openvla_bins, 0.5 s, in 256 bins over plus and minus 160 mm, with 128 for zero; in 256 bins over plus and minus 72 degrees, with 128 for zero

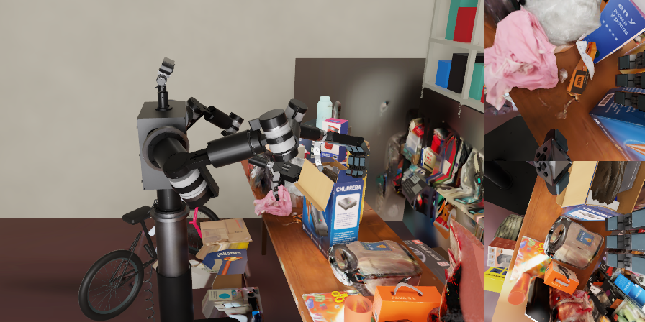R 349 34 1632, -19 98 11, -96 -21 18, 92, tips -112 -48 141, -142 -152 137, -118 -174 137, -92 -192 130. L 221 176 2094, -14 84 53, 95 -4 31, 114, tips -112 44 143, -158 172 133, -133 193 129, -108 213 120. Base. Camera 1027, 0 -94 -34

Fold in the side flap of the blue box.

118 120 166 128 128 128 205 128 128 128 128 128 128 128 128 128 128 128 128 128 128 128 128 128 128 254 128 128 128 128 128 128 128 128 128 128 128 128 128 128 128
